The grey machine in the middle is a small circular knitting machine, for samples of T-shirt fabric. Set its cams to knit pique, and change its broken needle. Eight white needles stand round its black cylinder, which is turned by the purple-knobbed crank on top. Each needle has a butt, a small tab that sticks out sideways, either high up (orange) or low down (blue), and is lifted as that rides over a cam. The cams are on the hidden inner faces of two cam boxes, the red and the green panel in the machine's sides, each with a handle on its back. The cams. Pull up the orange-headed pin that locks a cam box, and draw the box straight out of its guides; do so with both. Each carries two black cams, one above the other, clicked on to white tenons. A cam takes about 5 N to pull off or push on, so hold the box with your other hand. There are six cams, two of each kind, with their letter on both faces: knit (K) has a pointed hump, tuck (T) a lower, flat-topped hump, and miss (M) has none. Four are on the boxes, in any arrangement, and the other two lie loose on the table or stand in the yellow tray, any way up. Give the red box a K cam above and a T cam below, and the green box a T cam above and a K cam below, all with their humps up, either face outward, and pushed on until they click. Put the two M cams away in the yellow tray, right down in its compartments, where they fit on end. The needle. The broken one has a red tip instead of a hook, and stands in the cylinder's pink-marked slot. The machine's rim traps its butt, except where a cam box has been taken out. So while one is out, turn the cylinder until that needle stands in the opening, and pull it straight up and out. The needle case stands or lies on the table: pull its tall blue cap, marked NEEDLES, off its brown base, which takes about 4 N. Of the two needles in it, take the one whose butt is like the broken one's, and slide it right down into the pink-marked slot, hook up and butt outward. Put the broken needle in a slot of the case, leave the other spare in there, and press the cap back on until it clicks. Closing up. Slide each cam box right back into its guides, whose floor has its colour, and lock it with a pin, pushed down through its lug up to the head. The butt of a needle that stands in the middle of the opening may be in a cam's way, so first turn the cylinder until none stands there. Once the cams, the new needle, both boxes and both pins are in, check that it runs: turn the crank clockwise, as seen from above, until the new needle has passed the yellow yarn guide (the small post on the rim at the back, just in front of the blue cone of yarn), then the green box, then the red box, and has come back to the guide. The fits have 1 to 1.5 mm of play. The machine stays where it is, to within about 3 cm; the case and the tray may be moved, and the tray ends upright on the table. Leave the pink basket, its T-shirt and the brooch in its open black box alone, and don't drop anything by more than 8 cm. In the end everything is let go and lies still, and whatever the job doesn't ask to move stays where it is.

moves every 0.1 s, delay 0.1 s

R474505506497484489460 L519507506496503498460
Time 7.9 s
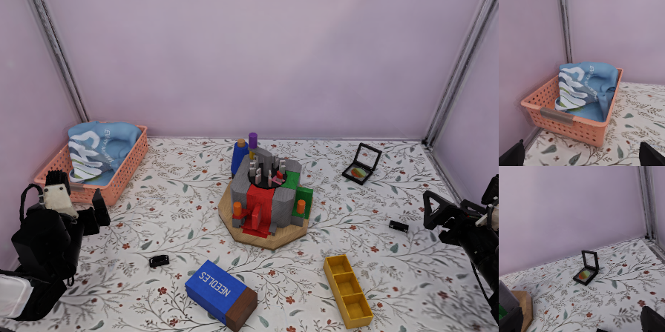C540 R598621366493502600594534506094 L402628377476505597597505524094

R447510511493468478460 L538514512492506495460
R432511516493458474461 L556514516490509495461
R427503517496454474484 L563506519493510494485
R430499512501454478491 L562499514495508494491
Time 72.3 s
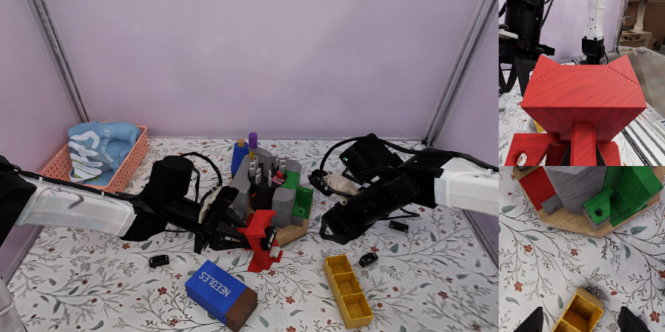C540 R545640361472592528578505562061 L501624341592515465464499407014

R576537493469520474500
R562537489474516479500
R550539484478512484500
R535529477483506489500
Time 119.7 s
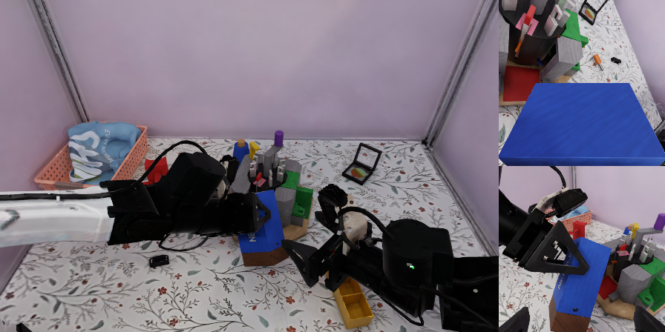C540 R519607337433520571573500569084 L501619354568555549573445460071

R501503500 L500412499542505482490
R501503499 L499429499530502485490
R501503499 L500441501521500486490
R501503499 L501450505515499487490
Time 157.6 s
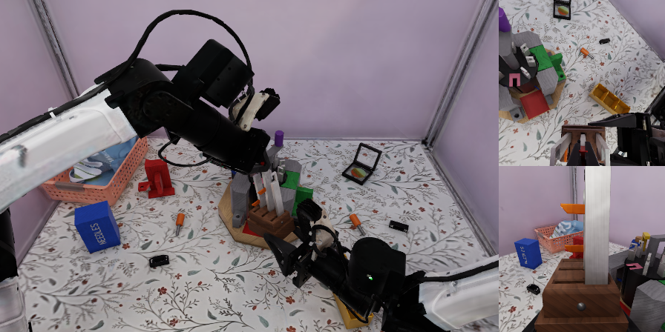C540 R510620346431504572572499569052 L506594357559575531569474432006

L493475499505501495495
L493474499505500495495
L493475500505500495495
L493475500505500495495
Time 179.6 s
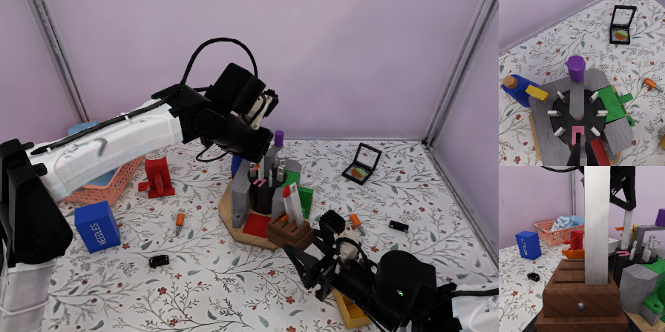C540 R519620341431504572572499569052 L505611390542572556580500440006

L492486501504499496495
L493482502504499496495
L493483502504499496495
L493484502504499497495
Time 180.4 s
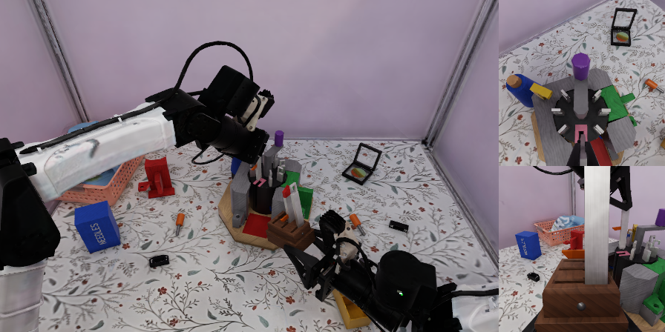C540 R519620341431504572572499569052 L503606391544567559580499440006

L500504500
L501507499
L501507499
L501506500
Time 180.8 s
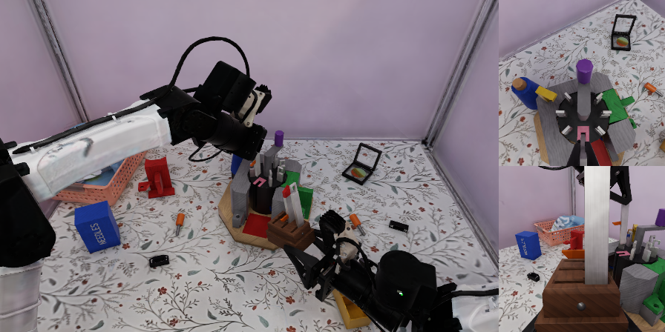C540 R519620341431504572572499569052 L502606391545567559580499440006

L501506500
L501506500
L501506500
L501506500
L501505500
L501505500
L501505500
L501505500
L501505500
L501503499
L500501499
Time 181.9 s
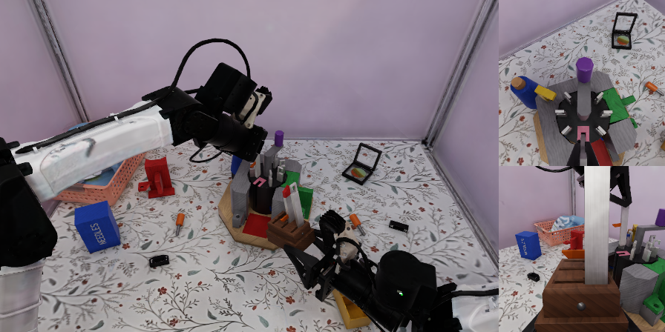C540 R519620341431504572572499569052 L503607391544568559580499440005

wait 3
L501501500501500499495
L502502501
L502505501
L503502502
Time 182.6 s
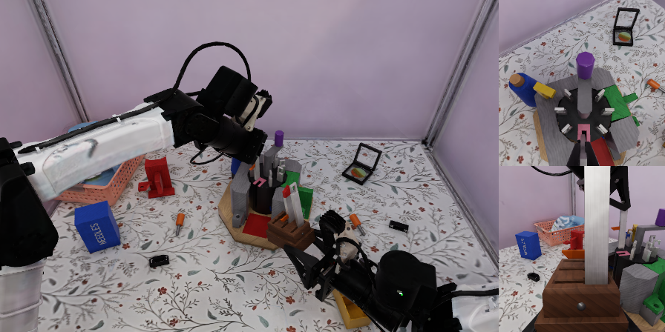C540 R519620341431504572572499569052 L502609391543569558580500441005

L503502503502500497495
L503501503503500497495
L503501503503500497495
L504499502503500496495
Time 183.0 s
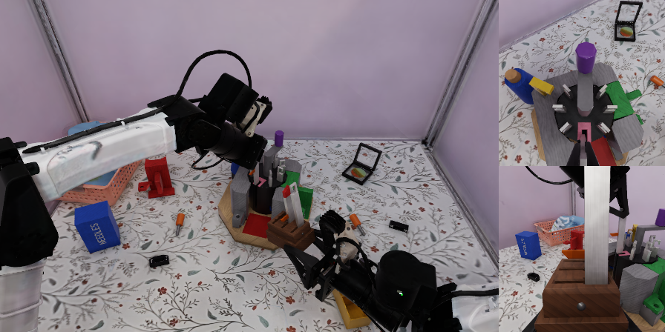C540 R519620341431504572572499569052 L502613391543570558580500440005

L502498502503500497495
L500500500500500500495
hold
hold
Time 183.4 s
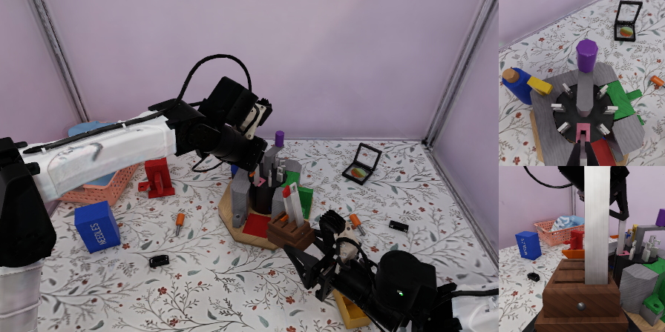C540 R519620341431504572572499569052 L502613391543569558580500440005

hold
L501499501
L501499502
L503498504
L504496505
L504496504
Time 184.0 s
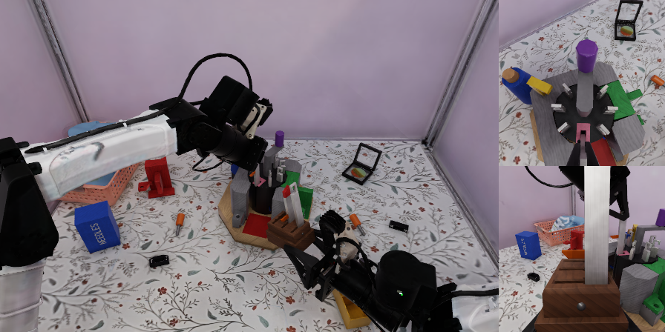C540 R519620341431504572572499569052 L503613391542570557580500440005

L504496504
L503496503
L503496503
L503496503
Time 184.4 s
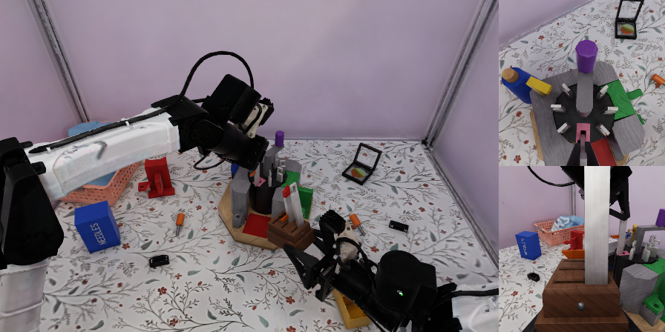C540 R519620341431504572572499569052 L503613391542571557580500440005

L503496503
L503496503
L503496503
L503496503
L503496503
L503496503
L502496502
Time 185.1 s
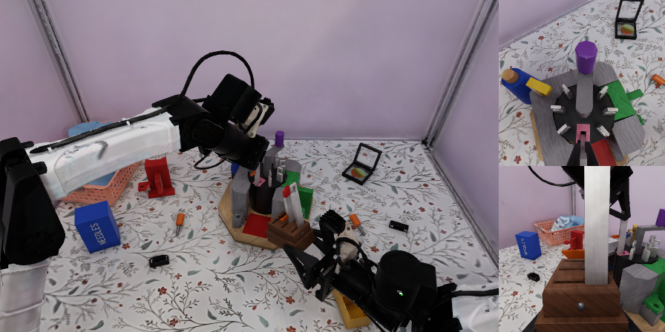C540 R519620341431504572572499569052 L503613391542571557580501440005

L501496501
L500497500
L500496500
L500496500
L500496500
L500497500
L500497500
L500497500
L500497500
L500497500
L500497500
L500497500
L500497500
L501499501
L502501502
L502503502
L503505502
L502508502
L502511501
L502514500
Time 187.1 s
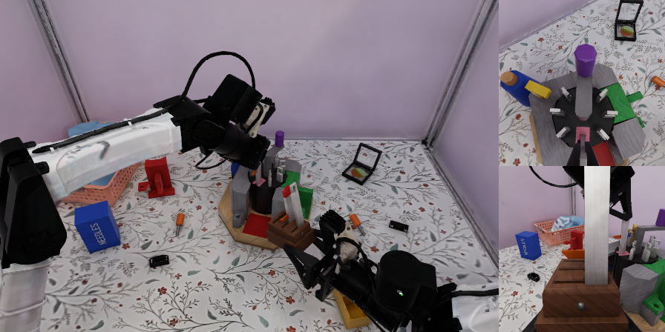C540 R519620341431504572572499569052 L504614392542570557580501440005

L500500500500500500495
L500500500
L500497500
L500498500
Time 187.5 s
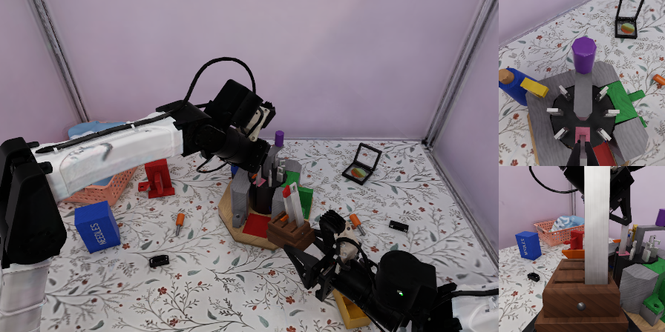C540 R519620341431504572572499569052 L504616392542571557580501440005

L500498500
L501497502502501498508
L501497504504502496500
L500500503503502496500
L498502502503502497500
L497503501
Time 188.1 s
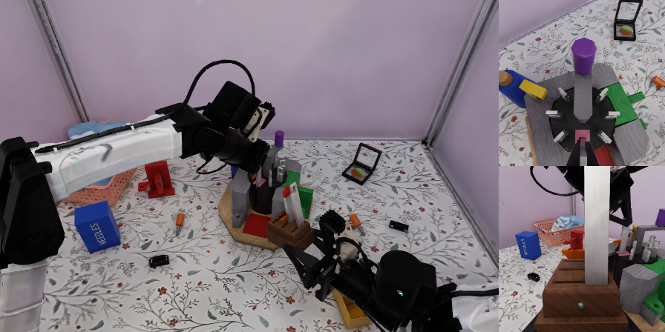C540 R519620341431504572572499569052 L504616392544569557580499440006

L496503500
L496505499
L496507499
L496507499
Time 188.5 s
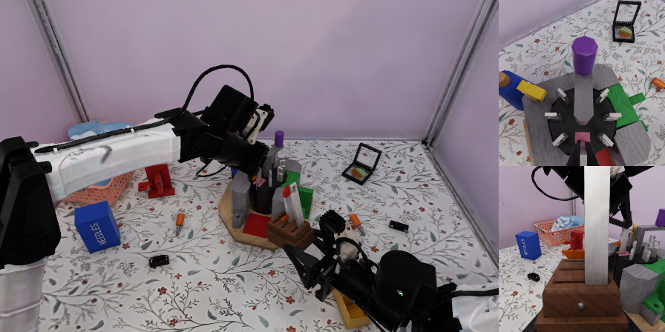C540 R519620341431504572572499569052 L504618393546567558579499439006

L496508499
L496508499
L496509499
L496510498
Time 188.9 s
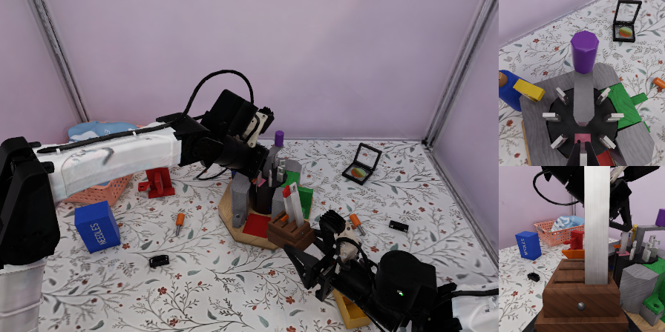C540 R519620341431504572572499569052 L504620393546567558579499439006

L496511499
L496511498
L496511498
L496512498
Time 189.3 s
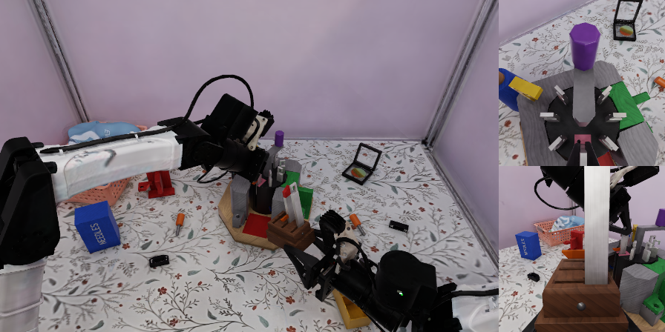C540 R519620341431504572572499569052 L504622393546567558579499439006

L496512498
L496512499
L496513499
L496513499
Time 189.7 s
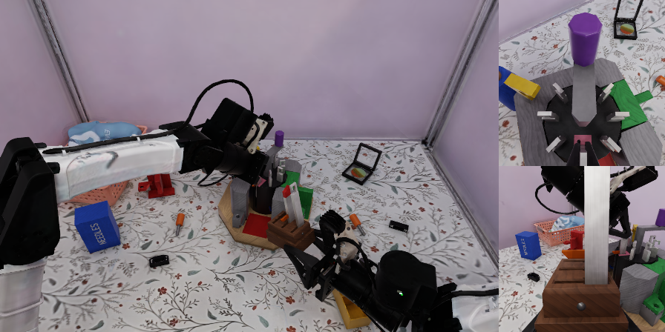C540 R519620341431504572572499569052 L504623393546567558579499439006

L497514499
L497516500
L497516500
L497519499498500503500
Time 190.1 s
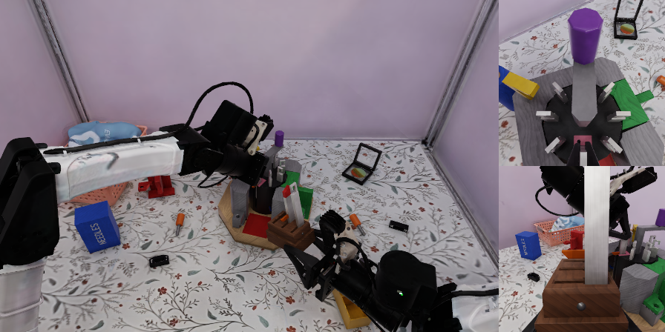C540 R519620341431504572572499569052 L504624393547566559579499439006

L500500500500500500500
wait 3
L497502496499500502500
L495503493498500504500
L494504491497500505500
L493504491497500505500
L494502490497500505500
L494499489497500505500
L494497489498500505500
L494494490498500504500
L493495491498500504500
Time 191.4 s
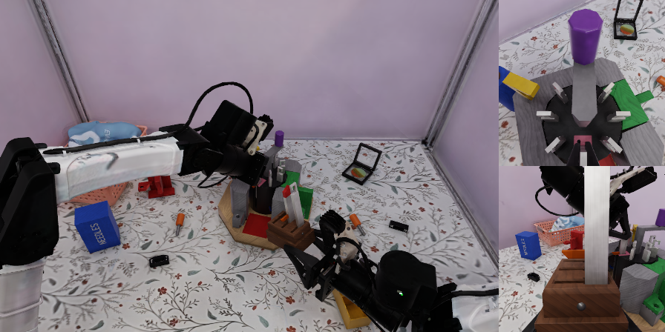C540 R519620341431504572572499569052 L504624393547566559579499439006

L493495491498500504500
L493496491498500504500
L494496491498500504500
L494497491498500504500
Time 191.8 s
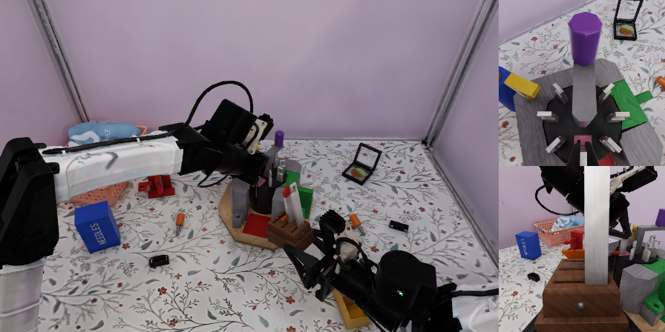C540 R519620341431504572572499569052 L504623393547566559579499439006

L494497491498500504500
L493498492498500504500
L492500492498499504500
L493502493498500504500
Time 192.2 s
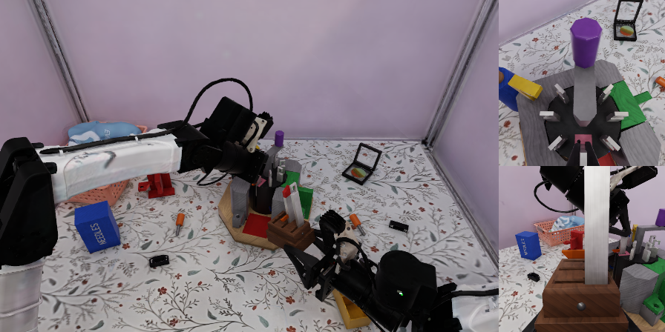C540 R519620341431504572572499569052 L504622393546566559579499439006

L495504495498500504500
L495505496498500503500
L496505496498500503500
L496505497498500503500
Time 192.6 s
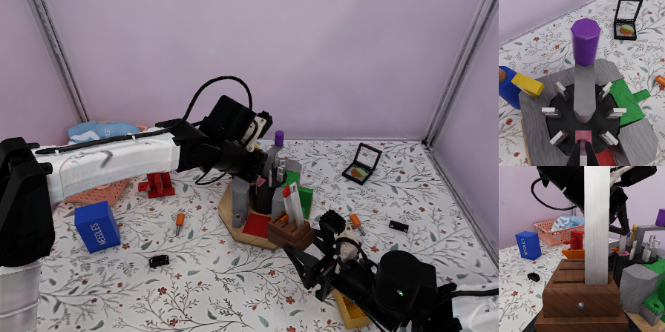C540 R519620341431504572572499569052 L504621392546566559579499439006

L497507496498500503500
L499509496498500503500
L499512497498500503500
L499515497498500503500
L499516498497500502500
L500519498498500502500
L500522499498500503500
L500523499498500503500
L501526499497500503500
L501529499497500503500
L501530500498500503500
L500533500497499503500
L499536500497499503500
L498538501496499504500
L498539501496499504500
L498539501495499504500
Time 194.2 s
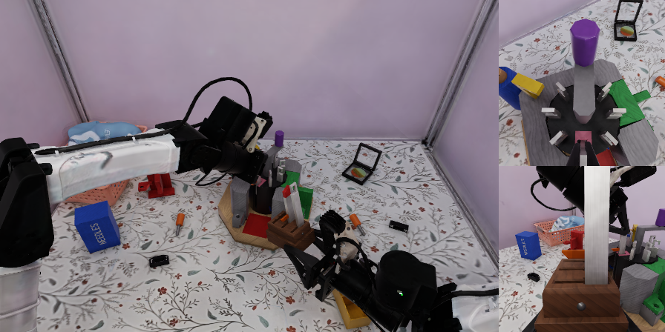C540 R519620341431504572572499569052 L504621392546566560579500439006

L498539501495500504500
L498539501495499504500
L498539501495500504500
L499539500495500504500
L498537500495500504500
L500500500500500500500
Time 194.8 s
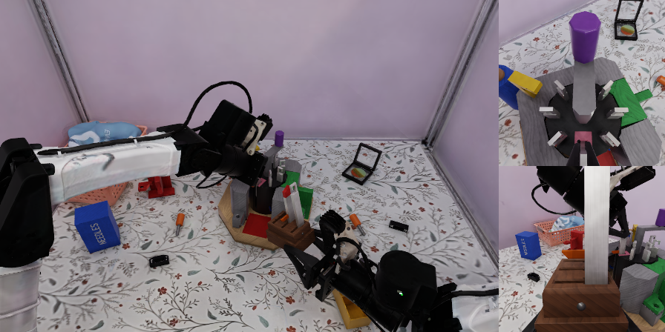C540 R519620341431504572572499569052 L504625392546566559579500439006

L500500500
L500489499
L499487500
L499486500
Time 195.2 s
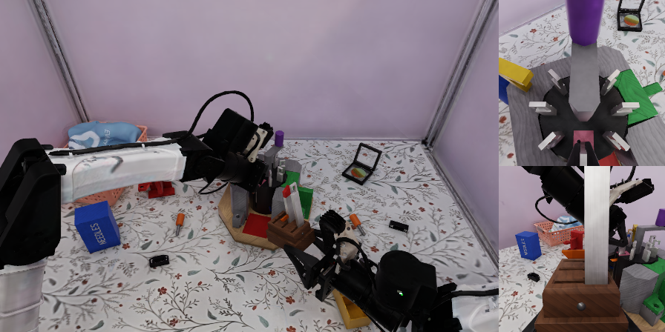C540 R519620341431504572572499569052 L504628392545568559579500439006

L499486500
L500486500
L500485499
L500484499502500497500
L500487500
L500490500
L500493500501500498500
L500496499
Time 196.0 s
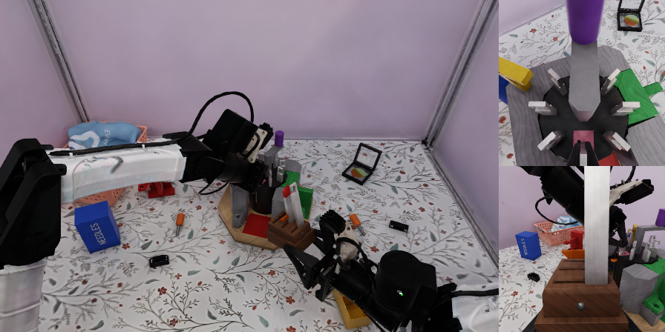C540 R519620341431504572572499569052 L504629392545567559579500439006

L499497499500500499500
L499497499
L499497499
L500497498
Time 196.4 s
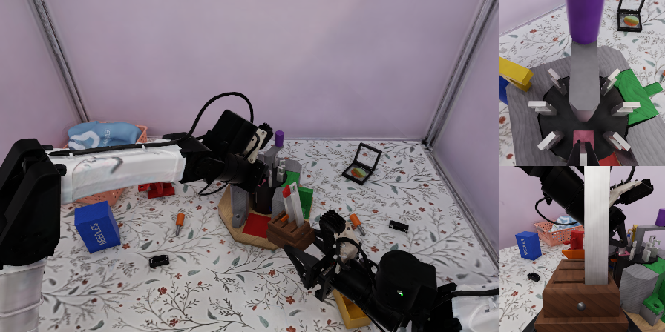C540 R519620341431504572572499569052 L504629392545567559579500439006

L500497498
L500497498
L499497499
L499497499
L500497499
L498497498499500501500
L497497497498500501500
L498494498
L498491498
L499489499
L501488501500500499500
L500500500500500500500
hold
L500501500
hold
L500500500
L500499500498500502500
L501501501
L501503501
L501506501
L500508500497500502500
L499511500497500502500
L499511500497500502500
L499511500497500502500
L499511500497500502500
L499511500497500503500
L499511500497500503500
L499511500497500502500
L499511500497500502500
L499511500497500502500
L499510499496500503500
L498509499496500504500
L499506500496500503500
L500503501497500502500
L502500502
L502499503
L502501503498500501500
L502503503
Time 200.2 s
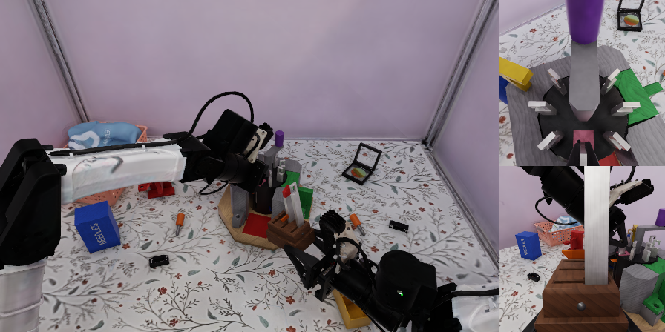C540 R519620341431503572572499569052 L504629392545568558579500439006

L501506503
L501509502
L500511501498500502500
L500512501498500502500
L500511501498500502500
L500512501498500502500
L500511501498500502500
L500511501498500502500
L500512501497500502500
L501511501497500502500
L500511501
L500511501
L500509501
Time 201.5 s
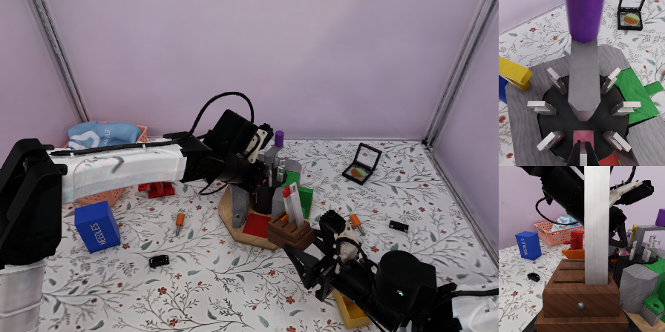C540 R519620341431503572572499569052 L504631392544569558579500439006

L499503501
hold
hold
L499498501
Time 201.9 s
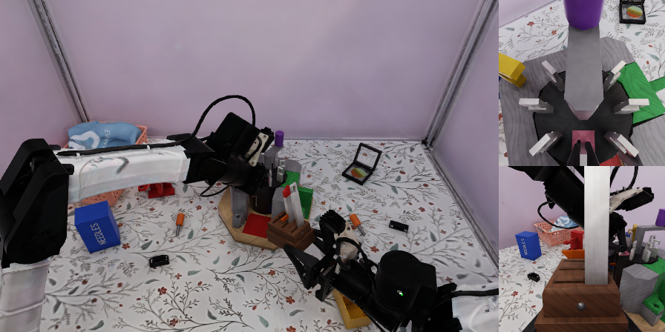C540 R519620341431503572572499569052 L504632392543570557579500439006

hold
hold
hold
hold
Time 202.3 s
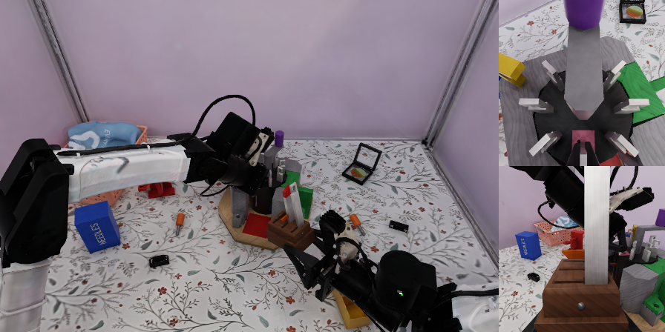C540 R519620341431503572572499569052 L504632392543570557579500439006

hold
L500499501501500499519
L500498500501500499519
L495490491501500500514
L489480483501500499500
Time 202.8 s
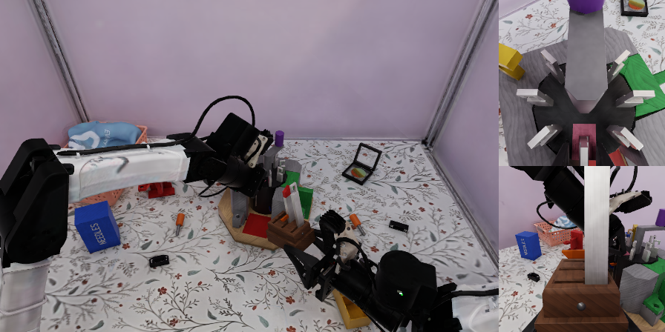C540 R519620341431503572572499569052 L503633392542572555579500439024

L477468481503494499500
L468456481505489497500
L454450487510482496500
L442450492513476495500
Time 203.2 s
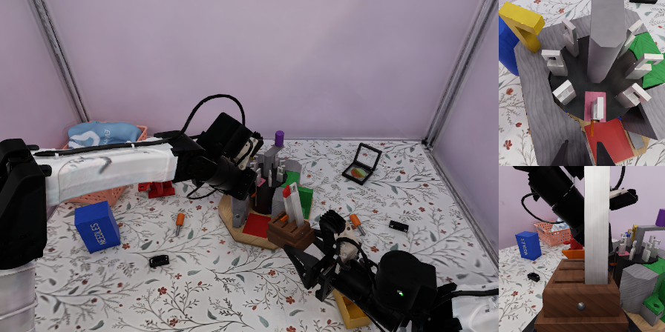C540 R519620341431503572572499569052 L494628386536575556583501445025

L432460492513473496500
L429466493513472496500
L426472493514471496500
L425475492515470497500
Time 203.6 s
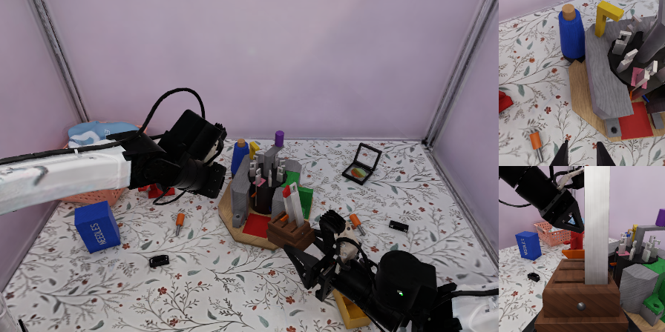C540 R519620341431503572572499569052 L473622381521571568594505466025

L426476489516470496500
L427476488518470496500
L428481487519471495500
L430485486520471494500
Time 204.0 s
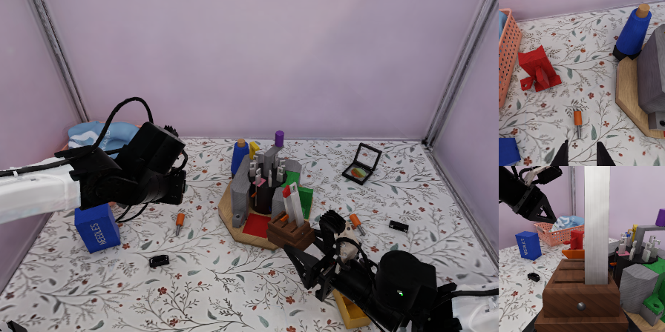C540 R519620341431503572572499569052 L451619375502564577599506492025

L435495486521473493500
L439501487522474492500
L445512488522475492500
L449518489522476492500
